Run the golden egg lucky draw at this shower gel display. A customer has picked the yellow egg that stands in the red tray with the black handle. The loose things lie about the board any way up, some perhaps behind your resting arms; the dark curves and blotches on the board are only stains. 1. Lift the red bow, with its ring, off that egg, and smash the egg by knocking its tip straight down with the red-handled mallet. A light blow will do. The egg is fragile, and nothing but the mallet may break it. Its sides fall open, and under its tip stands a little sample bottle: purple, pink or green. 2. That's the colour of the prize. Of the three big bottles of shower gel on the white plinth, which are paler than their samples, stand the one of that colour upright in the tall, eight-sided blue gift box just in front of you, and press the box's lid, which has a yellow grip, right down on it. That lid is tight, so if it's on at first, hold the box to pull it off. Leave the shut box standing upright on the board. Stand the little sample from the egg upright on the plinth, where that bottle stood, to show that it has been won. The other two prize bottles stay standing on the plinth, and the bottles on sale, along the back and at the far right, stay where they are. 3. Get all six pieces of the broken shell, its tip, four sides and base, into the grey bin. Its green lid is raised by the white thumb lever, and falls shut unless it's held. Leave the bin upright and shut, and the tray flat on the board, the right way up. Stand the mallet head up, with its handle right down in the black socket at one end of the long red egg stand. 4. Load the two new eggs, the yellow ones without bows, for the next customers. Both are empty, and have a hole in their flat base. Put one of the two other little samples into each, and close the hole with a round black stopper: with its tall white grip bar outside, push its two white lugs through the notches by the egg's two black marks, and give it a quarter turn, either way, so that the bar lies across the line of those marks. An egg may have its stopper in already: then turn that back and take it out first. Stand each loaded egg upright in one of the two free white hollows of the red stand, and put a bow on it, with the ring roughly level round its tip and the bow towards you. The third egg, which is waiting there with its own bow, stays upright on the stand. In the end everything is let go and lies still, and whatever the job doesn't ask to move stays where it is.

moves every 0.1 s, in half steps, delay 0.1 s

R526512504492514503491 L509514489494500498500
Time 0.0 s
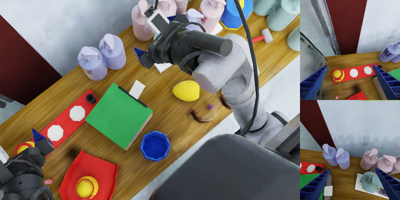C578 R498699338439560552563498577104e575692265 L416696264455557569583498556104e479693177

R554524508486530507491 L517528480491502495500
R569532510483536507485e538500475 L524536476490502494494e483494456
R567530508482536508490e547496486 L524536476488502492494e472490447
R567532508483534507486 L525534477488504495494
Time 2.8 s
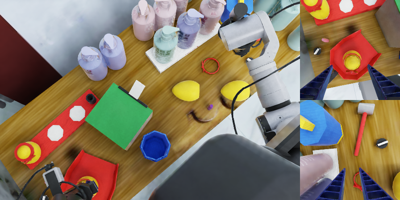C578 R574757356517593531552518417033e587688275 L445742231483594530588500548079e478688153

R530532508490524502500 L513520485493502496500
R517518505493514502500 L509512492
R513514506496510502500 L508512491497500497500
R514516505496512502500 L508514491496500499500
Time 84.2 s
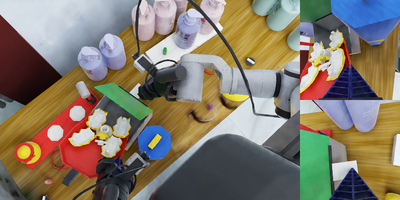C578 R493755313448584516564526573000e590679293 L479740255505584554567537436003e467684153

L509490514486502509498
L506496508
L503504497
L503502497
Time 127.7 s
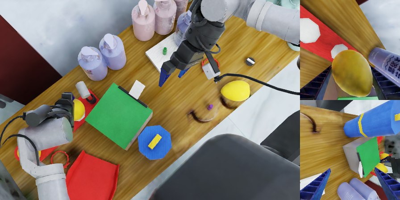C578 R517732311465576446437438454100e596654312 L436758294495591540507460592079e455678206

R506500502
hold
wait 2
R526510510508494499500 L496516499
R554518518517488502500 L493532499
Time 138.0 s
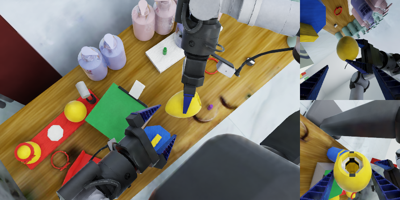C578 R526709288496569428489428432076e592649315 L513698278561540569457444571098e471690167

R494494498497500497490
R491492495
R491492495496500499490
R497494497
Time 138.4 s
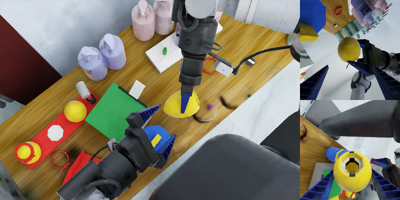C578 R525707288497568427488427433076e591648317 L513698278561540569457444571098e471690167

Re499488504
Re499488504
hold
hold
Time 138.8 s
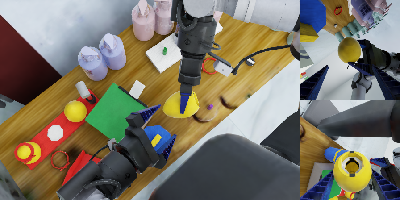C578 R525707288497567426488426434076e590647317 L513698278561540569457444571098e471690167

hold
L515510516501500498500
L528522532503502497500
L532526536
L528524532
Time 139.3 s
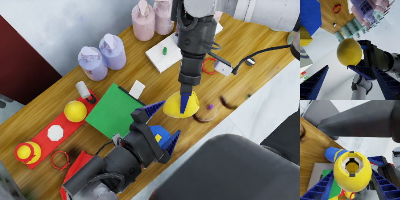C578 R525707288497567426488426434076e590647317 L517701281562538569456444570098e473691170

L529520531
Re498486506 L529518531e495500527
Re498484506 L529518531e488498526
L526520528
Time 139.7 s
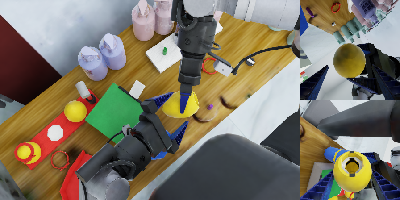C578 R525707288497567426488426434076e590646318 L523704288562538569456444570098e475692175

L517514517498500499462
L506504505500500497462
L500502500500500500474
L500500500500500500485
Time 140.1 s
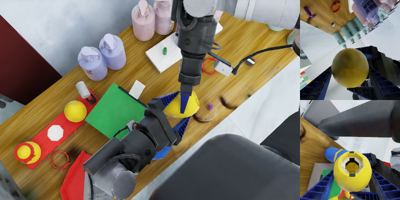C578 R525707288497567426488426434076e590645318 L525706291562538569456444570076e475692178

L500500500500500500485
L500500500500500500485
R498500499500500500525
R498500499500500500525
R500500500500500500519
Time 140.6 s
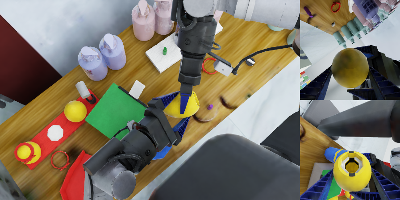C578 R525707288497567426488426434089e590645318 L525706291562538569456444570076e475692178

hold
hold
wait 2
R501482523
R503462545
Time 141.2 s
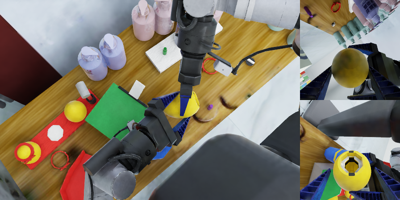C578 R525706288498567426488426434100e590645318 L526707291562538569456444571076e475692178

R501452559 Le475494502
R518472556 Le469492502
R533490553e505470507
R545514542503500500500e516472503
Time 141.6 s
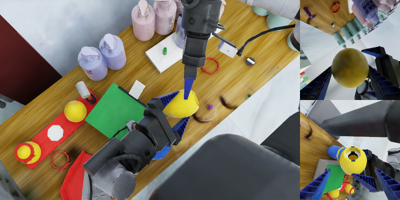C578 R527699298497567426489426434100e589641319 L525707291562538569456444570076e471691178

R550530534506498500500
R548544518511496502490 Le482494503
R543554511517494505490 Le479494503
R541558502522488508484
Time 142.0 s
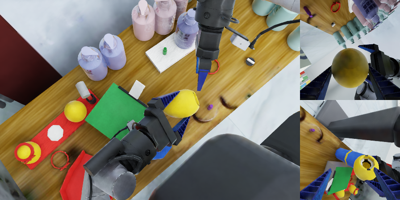C578 R536706305497572430492430429094e593637319 L525706291562538569456444570076e470691178

R540560500523488510489
R538560499522488508485 L491500508497498492490
R537560498522486508490 L481498513492494485490
R535560496523486510486 L470500519490492484490
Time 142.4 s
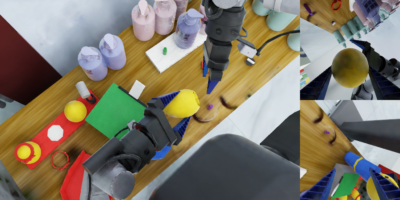C578 R543716305497581441502441419078e601635316 L526706291563537568454446571076e469690179

R535562493523488510491 L474498517492492482490e484494510
R532564491522488508488 L471502517490492484490e484494510
R529564488522486508492 L473506513490494484490
R526564488522486508490 L471504515490494484490
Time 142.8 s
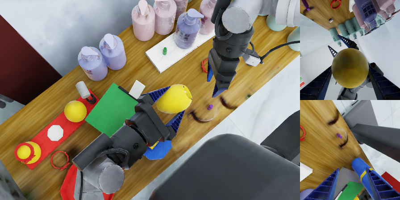C578 R550731305495591458515459410060e608633313 L520706294564533569443459572076e466690180

R526564486522486508493 L471504515489492482490
R523566486523486510491 L471506515490492481490
R520566483522488511494 L471508512492494482490
R519562482519488509491 L471510512492494485490
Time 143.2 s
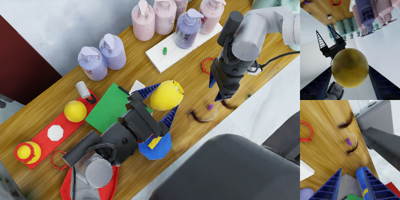C578 R554744305491596475527478406049e612634310 L514707297565529570435472571076e466689182

R516552482516490506494 L475506510492494488490
R512542484513492506500 L482504508494496489490e488494505
R506524487506496505500 L490502505497498495490e485494502
R505520488505496504494 L494504500
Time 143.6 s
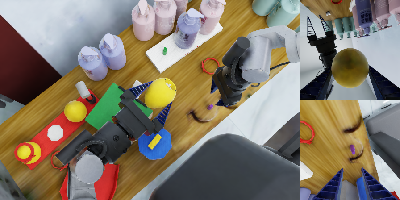C578 R556754303488598486534490406042e615637307 L510708299565527571431482570076e465689183

R505522494507496504494
R506522490506496502500
R504518490
R502514491503498503500
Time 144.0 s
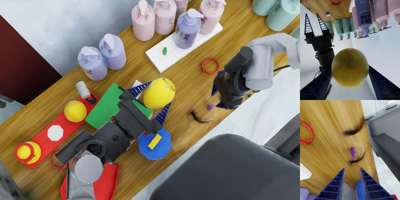C578 R557758302486598490536496407037e616639306 L510708299565527571431482570076e464689183

R504514495504498501500
R505512494504498501500
R502512494
R502512494503498503500 Le489494501
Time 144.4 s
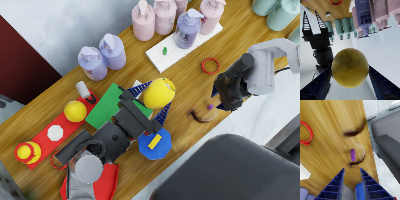C578 R558760302485599493538499407037e616641305 L510708299565527571431482570076e464689183

R503508497 Le489494501
R504504495
hold
hold
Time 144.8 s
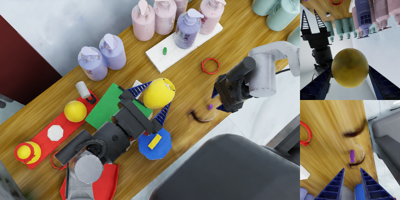C578 R558761301484599494538500408037e617641304 L509708299565527571431482570076e463688183

hold
R495522496
R492542493
R494548495
R496544499
R499526502500500500463
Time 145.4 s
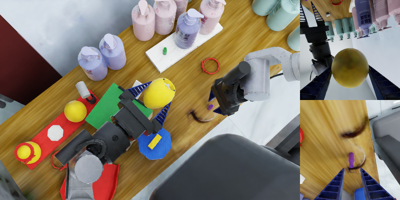C578 R557767300484598493538500408037e616648302 L509708299565527571431482570076e463688183

R502508501498498499463
R502500501498500499477
R503500503501500498490
R503502503501500498490
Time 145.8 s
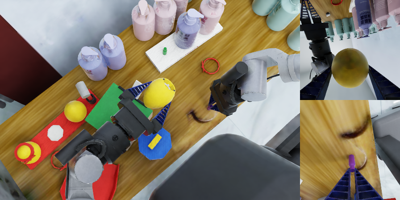C578 R556770300484598493539500408011e614650302 L509708299565527571431482570076e463688183

R502500501500500500490
R499470502
R497440503499500502490
R476426503492498512490
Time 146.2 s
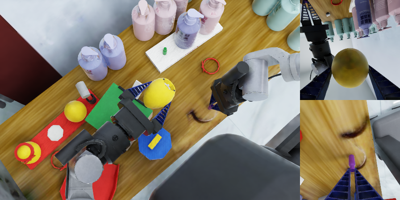C578 R556767300484598493539500408011e615648303 L509708299565527571431482570076e463688183

R459428501486496522490
R450430509486496528490
R454432510486496528490e507464504
R461432511489494528490e514472493
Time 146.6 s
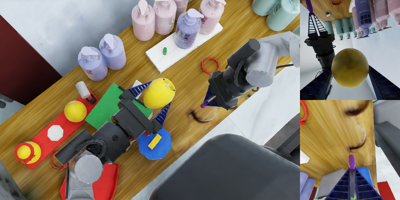C578 R547752299468593482542497409011e616637306 L509708299565527571431482570076e463688183

R466428515492494527490
R476426516496492526490
R483424517500488527490
R491420516505486528490
